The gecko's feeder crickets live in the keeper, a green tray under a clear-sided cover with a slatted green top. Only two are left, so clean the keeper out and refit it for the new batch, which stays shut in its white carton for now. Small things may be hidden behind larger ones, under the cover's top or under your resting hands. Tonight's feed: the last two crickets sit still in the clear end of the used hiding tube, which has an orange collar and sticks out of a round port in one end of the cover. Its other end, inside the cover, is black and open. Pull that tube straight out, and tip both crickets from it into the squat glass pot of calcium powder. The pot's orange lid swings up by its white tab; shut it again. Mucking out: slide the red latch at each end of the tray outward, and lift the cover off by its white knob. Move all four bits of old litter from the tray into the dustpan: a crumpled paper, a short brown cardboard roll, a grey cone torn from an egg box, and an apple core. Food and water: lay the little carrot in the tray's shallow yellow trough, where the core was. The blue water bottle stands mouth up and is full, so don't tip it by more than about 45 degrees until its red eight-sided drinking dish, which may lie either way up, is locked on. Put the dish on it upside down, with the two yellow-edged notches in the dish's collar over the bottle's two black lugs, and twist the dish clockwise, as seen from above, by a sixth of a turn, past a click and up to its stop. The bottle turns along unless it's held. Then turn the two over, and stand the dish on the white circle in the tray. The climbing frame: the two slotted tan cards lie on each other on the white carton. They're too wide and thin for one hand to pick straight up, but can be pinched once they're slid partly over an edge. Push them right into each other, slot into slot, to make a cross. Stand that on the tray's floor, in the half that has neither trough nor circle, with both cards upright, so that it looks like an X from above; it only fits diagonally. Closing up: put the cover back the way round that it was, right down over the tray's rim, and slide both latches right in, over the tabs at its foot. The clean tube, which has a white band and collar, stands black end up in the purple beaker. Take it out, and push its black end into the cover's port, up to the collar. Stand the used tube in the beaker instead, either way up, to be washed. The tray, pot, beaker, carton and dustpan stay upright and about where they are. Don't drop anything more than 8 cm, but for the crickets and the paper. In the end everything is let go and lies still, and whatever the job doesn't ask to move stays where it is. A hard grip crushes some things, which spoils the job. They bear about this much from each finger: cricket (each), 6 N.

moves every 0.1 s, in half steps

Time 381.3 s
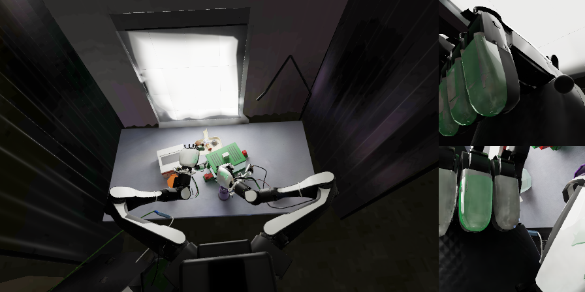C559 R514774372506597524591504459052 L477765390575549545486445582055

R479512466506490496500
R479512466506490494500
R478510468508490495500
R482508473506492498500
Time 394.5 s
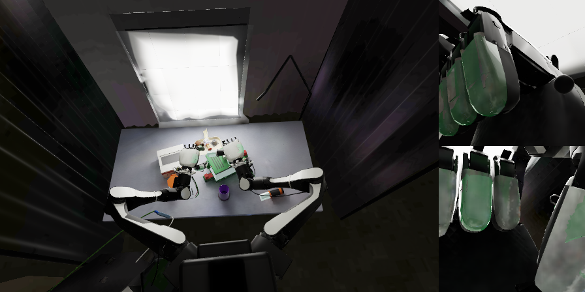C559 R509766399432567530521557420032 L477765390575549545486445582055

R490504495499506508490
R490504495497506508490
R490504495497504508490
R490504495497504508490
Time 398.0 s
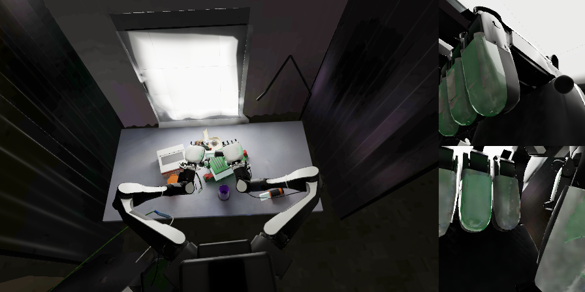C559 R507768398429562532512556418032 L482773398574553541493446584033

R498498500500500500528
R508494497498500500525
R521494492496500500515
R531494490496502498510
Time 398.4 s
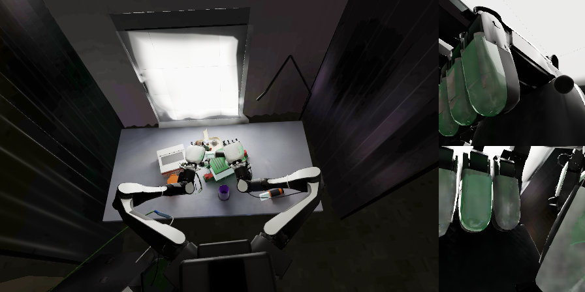C559 R508767398428562532512557418048 L482774397574554539494447584033

R535494489496502498507 L498496502
R533496487496502498506
R535494487496502498505
R527498490496502498505
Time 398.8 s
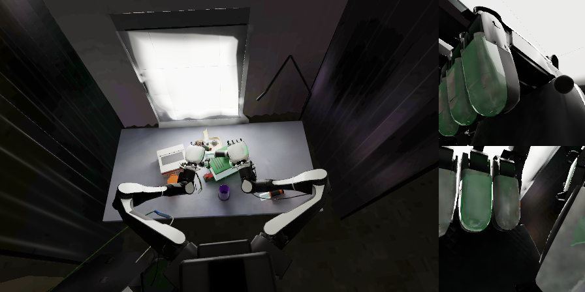C559 R514764396429562533511556418050 L482774398574554540494447584033

R525508490492504497505 L490502497498496502490
R523516490490504497505 L479504492496492502490
R523518488488504497505 L471504490494492502490
R523518488488504497505 L467504489492490503490
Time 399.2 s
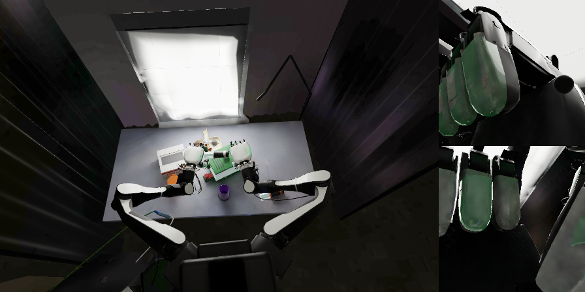C559 R517765394430564532509553415051 L480774397573555541492448585033

R523520488488506499500 L463506491492490503490
R523520490490506499500 L467504489492492501490
R525520488488506497500 L467504489494492504490
R519514491492504497500 L477502492496494504490
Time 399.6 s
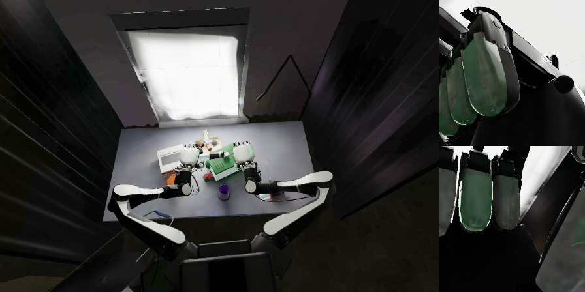C559 R521768393431566530506547412051 L473776395569559542487453587033

R517514491492504497500 L477502490496494502490
R517518489490504497500 L473504488494492502490
R521522488488504499500 L469504488492490503490
R521522488488506499500 L467504485492490503490
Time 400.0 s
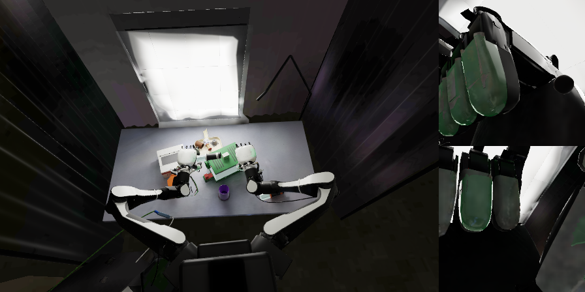C559 R524770392432568529504543410051 L470776393566562543484456588033

R523522488488506497500 L469504486494492502490
R521520488488506497500 L469504484494492504490
R523520488488506497500 L467506485494492504490
R517516489490504497500 L477502488496494502490
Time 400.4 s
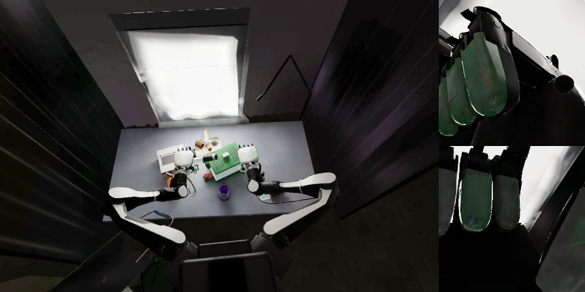C559 R528773390434570528500537407051 L464778390563565543480460589033

R517516489490504497500 L475506488494492502490
R519518487490504499500 L475510486492492503490
R521522486488506499500 L473512484492492503490
R523522486486506497500 L471510484494492504490
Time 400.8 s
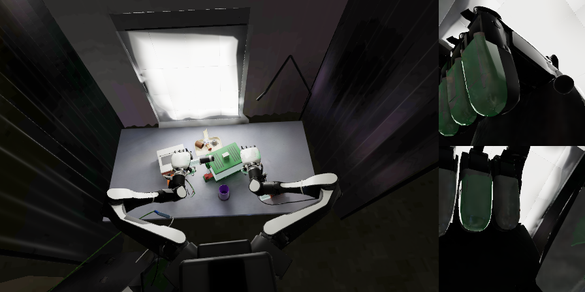C559 R531775389435572526498533405051 L461779388560567543476463590033

R521522486486506497500 L471512484492490503490
R521520488488506499500 L471512484492490503490
R521520488490504499500 L475510484494492502490
R523522488488506499500 L477514484494492504490
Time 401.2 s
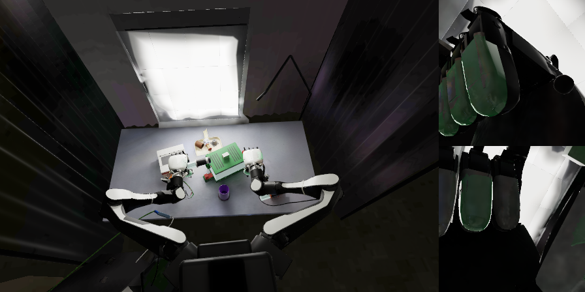C559 R535779387437574523494525403051 L456782385556570543471468590033

R525522486486506497500 L477520486492490503490
R525522488486506497500 L481522486492490503490
R525520488488506499500 L483524487492492501490
R527522488488508499500 L485526485490492501490
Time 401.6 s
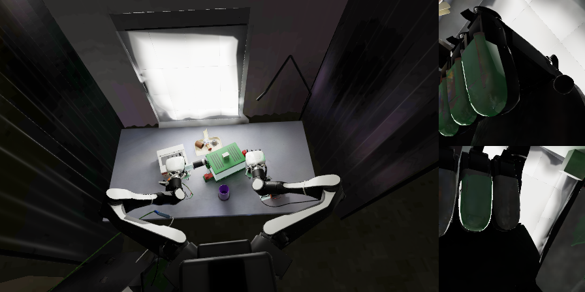C559 R538782384438576520491518402051 L451785382552573543466472589033

R529522488488508497500 L485528485490492503490
R523518490490506497500 L489520489494494504490
R521518490488506499500 L493522491494494502490
R523522488486506499500 L495528492492492501490
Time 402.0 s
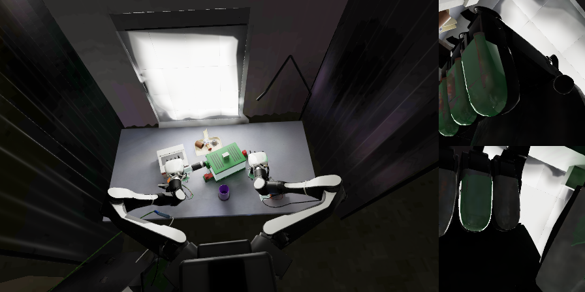C559 R542785383439577518486512402051 L449789380549576542462475589033

R527522488486506499500 L495532492492492501490
R527520488488506497500 L494530494492494501490
R525520488488506497500 L494528494492494501490
R521520488490506499500 L494526494492494503490
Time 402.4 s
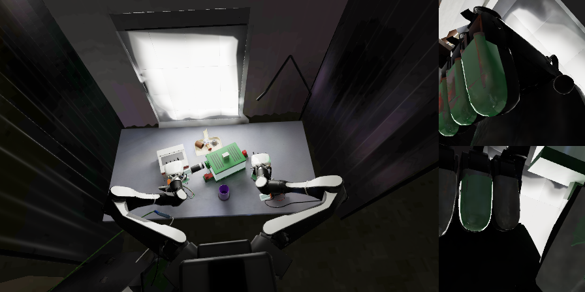C559 R546789381440579515483506402051 L447794379546579541457479588033

R519518487490506499500 L496524494494494504490
R519516487490506497500 L502516498
R517514489490504499500 L506510500
R515512491492504499500 L506508500
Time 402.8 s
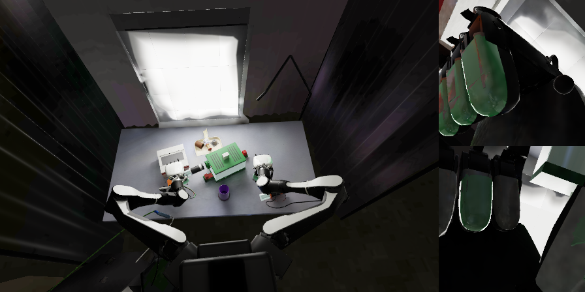C559 R549791380441580513479501402051 L447797378544581540456481588033

R515512491492504499500 L502508500
R513512493494504500500 L502506500
R513510493494502500500 L502504502498498500490
R511510491494502500500 L502504502
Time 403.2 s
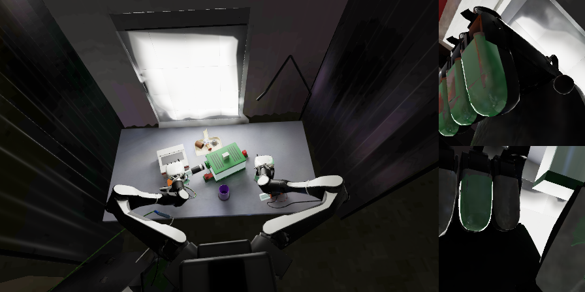C559 R550792379441580512478499402051 L447797378544581540456481588033

R511510491494502500500 L504504502
R511510493494502500500 L504504502
R511510493492502499500 L504504502
R511510493492504499500 L504504502
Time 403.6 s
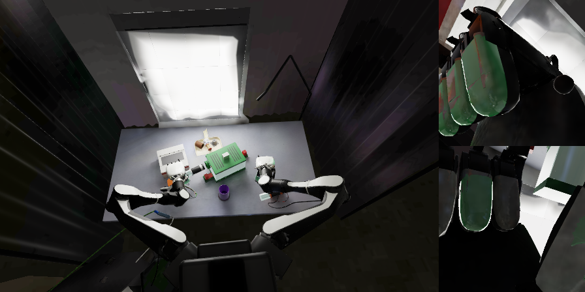C559 R552794378442581510476495403051 L448798379543581539455481587033

R509508493494504500500 L502504502
R509508493
R509510493494502500500 L502502502
R511510493494502500500 L502504500498498500490
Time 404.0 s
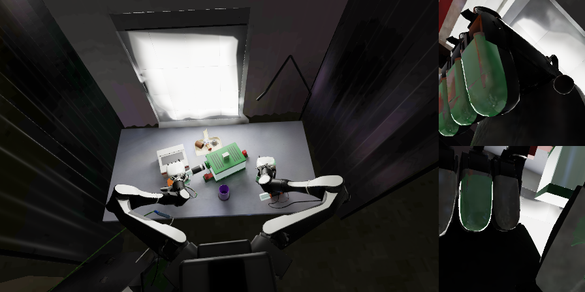C559 R553794378442581510475494403051 L448799379543581539455481587033

R510508495494502500500 L504504502
R508506495 L504502502
R504504494
R502504496
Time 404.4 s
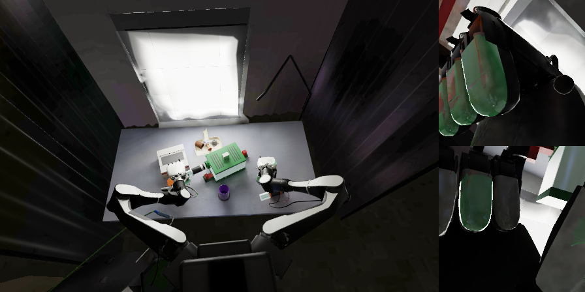C559 R554795377442581509474492404051 L448799379543581539454482587033

R500504494
R500504494
R500504494
R500502496
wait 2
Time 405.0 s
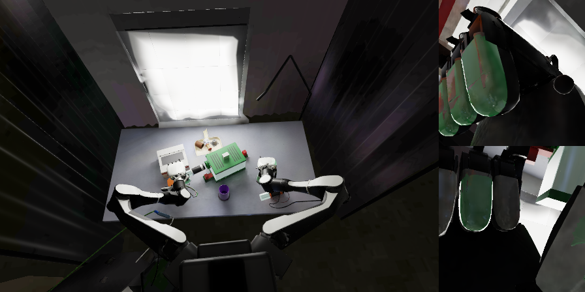C559 R554795377442581508474491404051 L448799379543581539454482587033

hold
L506502502504500500490
L510504507506498500490
L513506507
L518506505
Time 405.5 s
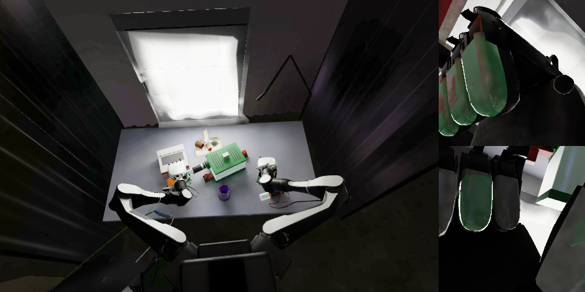C559 R554795377442581508474491404051 L449799380542580542453480586033

L514504503
L514500505
L514500505
L515500507
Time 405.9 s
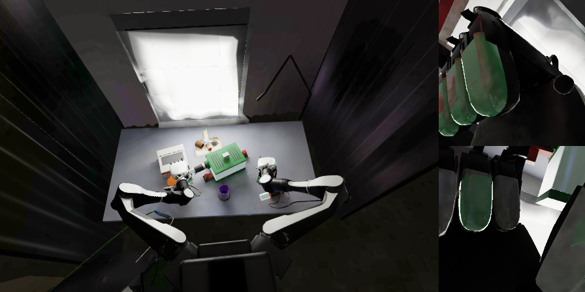C559 R554795377442581508474491404051 L452800381542580542454480586033

L517500507
L512500505
L506500502
hold
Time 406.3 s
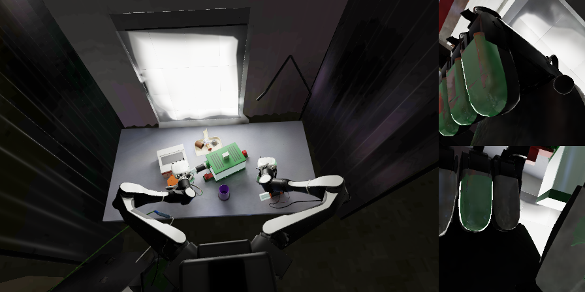C559 R554795377442581508474491404051 L454800382543580542454480586033

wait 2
L512500505
L523500512
L535500517
L537500519
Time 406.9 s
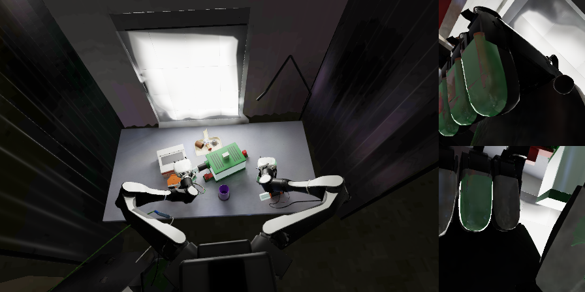C559 R554795377442581508474491404051 L457800384542581541454480586033

L539500519
L537500517
L525500512
L523500510
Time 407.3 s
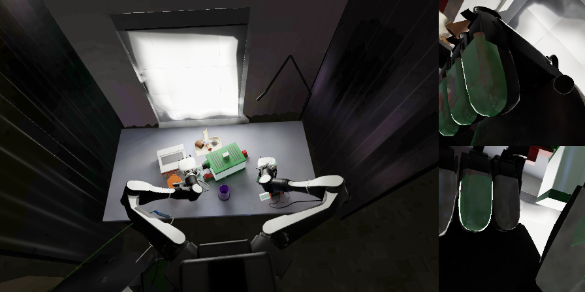C559 R554795377442581508474491404051 L462800386542580542454480586033

L519500510
L521500510
L517500507
L516500505
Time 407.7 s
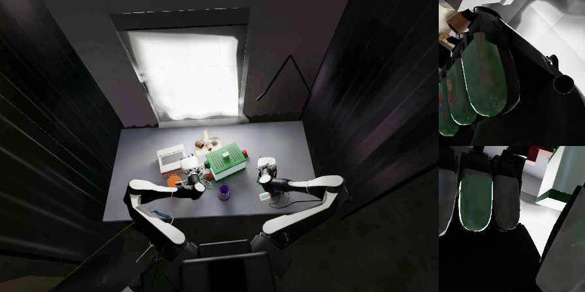C559 R554795377442581508474491404051 L465799388543580542454480586033

L513500507
L510500505
L512500505
L514500505
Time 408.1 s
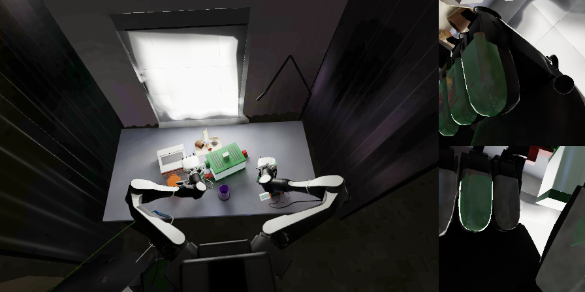C559 R554795377442581508474491404051 L467799389542580542454480586033

L512502505
L508502503
L506502500
L504500500
L504502500
L504500500
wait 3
R501504490502492496500 L502500500498502500524
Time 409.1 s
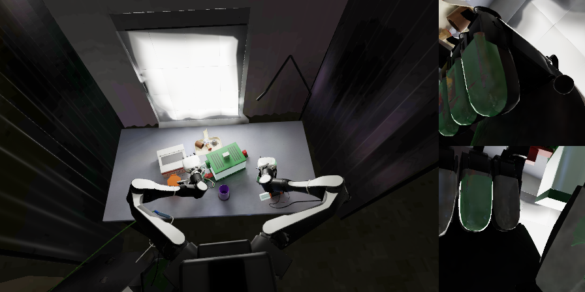C559 R555795377443582508475492404051 L467799389542581542453480586033

R502510478502484494500 L502500500498502500524
R502514468503480492500 L502500500500502500520
R504512472500486494500 L494500500500498502512
R506508476500488494500 L492490493500498502508
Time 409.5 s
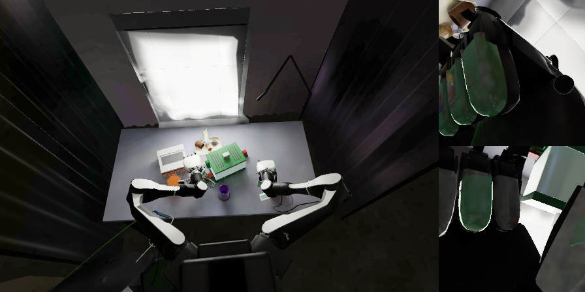C559 R555797373445583504484495401051 L469799390543580541454480587045

R505506482502490494500 L495478492498502502506
R505506482502488494500 L497470490498504502505
R504508480500488494500 L491466491500502502505
R506508480501488492500 L489466491500500502505
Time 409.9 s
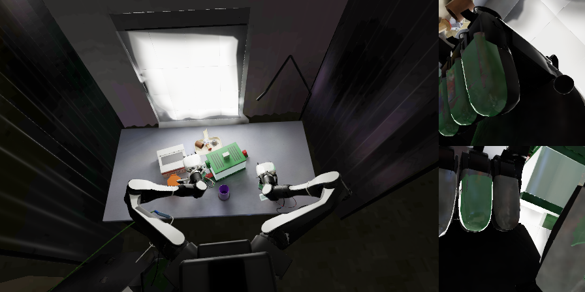C559 R555798370447585502491496400051 L469795388543581540457480588047

R505508482500490494500 L491468491500500502500
R504508478502488494505 L491468489500506504500
R502510474503484492505 L491468485497510508500
R502512468503482492505 L489468483495510510500
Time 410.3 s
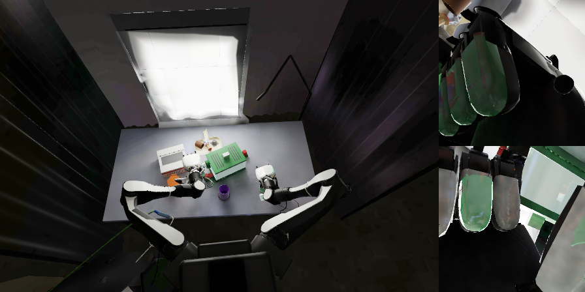C559 R556800366451587498501499400051 L468789385541584536462480590047

R502512470500484494505 L491470485497508508500
R504514470501482492505 L493472485497512508500
R504514468501482492505 L491476483495514510500
R505514466503480492505 L491476481495514512500
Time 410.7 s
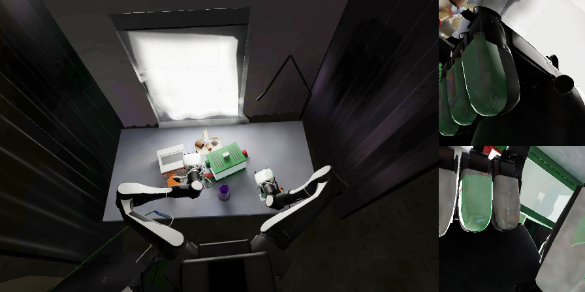C559 R556801361456590494513500401052 L468785382538587530472481594047

R502512472500484494500 L489480485497510510500
R502512472500486494500 L491480485497512508500
R500510470502484494500 L491480483495514510500
R501512466502480494500 L491476483495514512500
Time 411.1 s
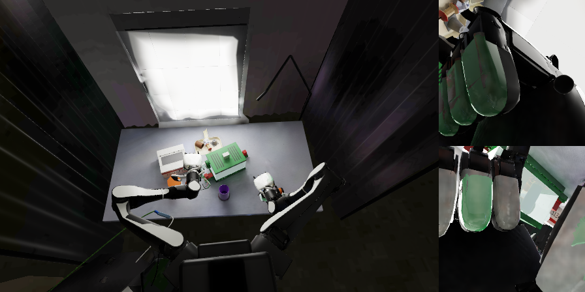C559 R556803357461591491525501403052 L467782379534591523483482597047

R500512470500484494500 L493478487495510510500
R501508482498494496500 L493478485495512510500
R501504492 L493476481495516512500
L494474479495518512500
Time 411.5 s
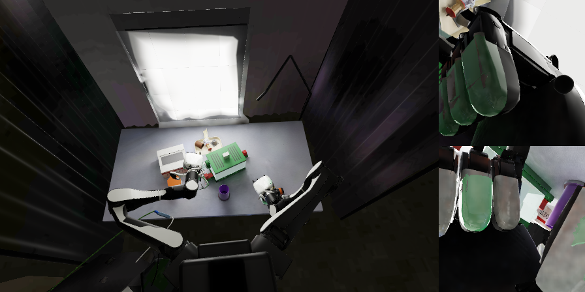C559 R557804354463592489529500404052 L467778376528595516495485599047

L493480487498510506500
L493480489498508506500
L491482485497512510500
L495478484497514510500
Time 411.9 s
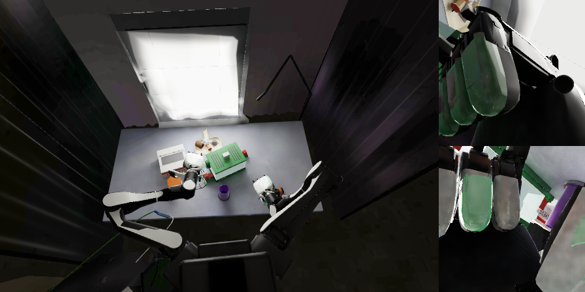C559 R557804354463592489529500404052 L466775373523597512504487599047

L495480486495512508500
L495482488496510506500
L495482490498508506500
L495484490500508506500
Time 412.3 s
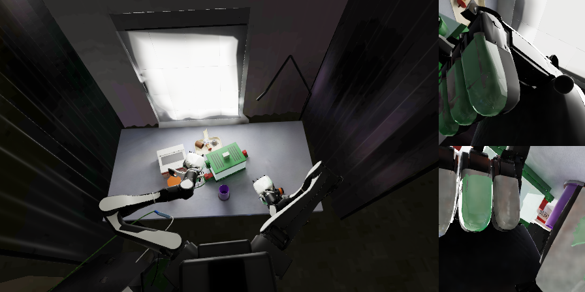C559 R557804354463592489529500404052 L465772371519598507513490599048

L495486490500508506500
L495488490498508506500
L495490492498506504500
L496490494498504502500
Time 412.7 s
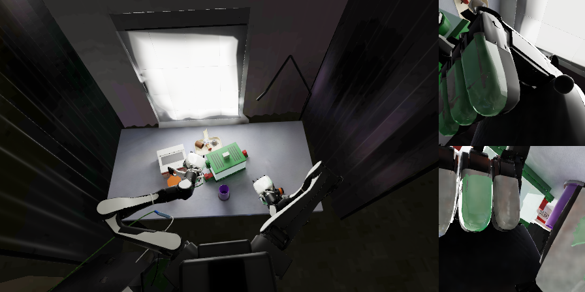C559 R557804354463592489529500404052 L465770369515599505518492598048

L496492494498504504500
L496492494500506504500
L499490492500506504500
L499492492498506504500
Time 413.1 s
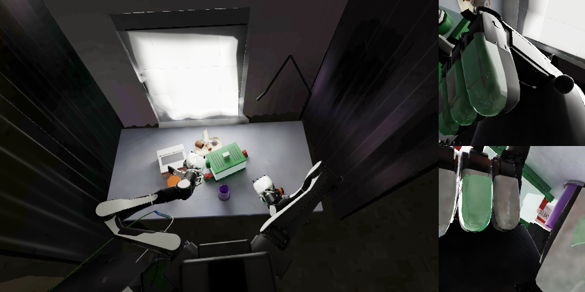C559 R557804354463592489529500404052 L465769368512599503523494597048

L499490492498504504500
L496490494498504504500
L497490492500506504500
L496492494500506504500
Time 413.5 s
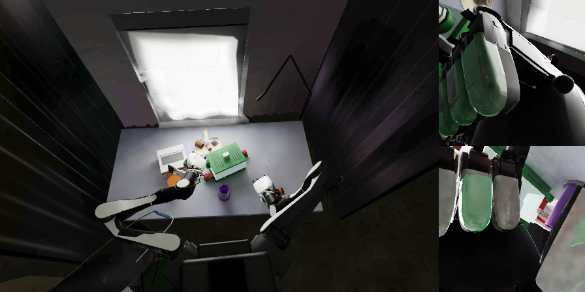C559 R557804354463592489529500404052 L465767367509600502527496596048

L497492492498506504500
L498494494
L498494498
hold
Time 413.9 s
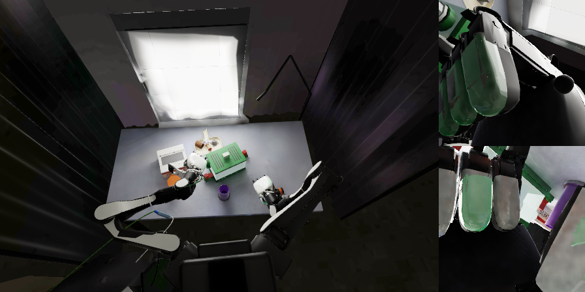C559 R557804354463592489529500404052 L465766366508600501529497596048

hold
hold
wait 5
R500508502
R502516502
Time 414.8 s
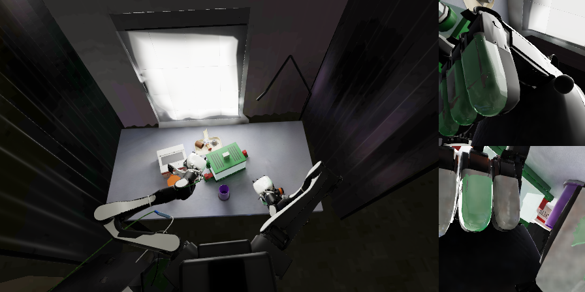C559 R556805353463592489529500404052 L465766366508600500529497596048

R502520502
R504520502
R502518502
R502516502
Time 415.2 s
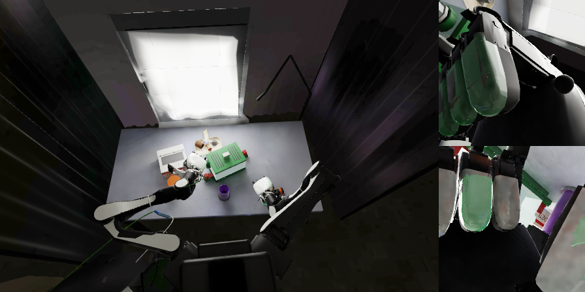C559 R557808354463592489529500404052 L465766366508600500529497596048

R502514502
R502512502
R502512500
R500512500
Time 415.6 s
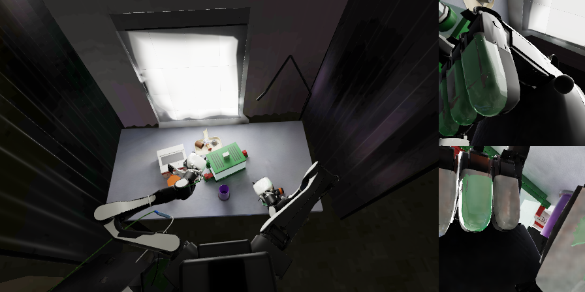C559 R557810354463592489529500404052 L465766366508600500529497596048

R500512500
R500512502
R502512502
R502510502
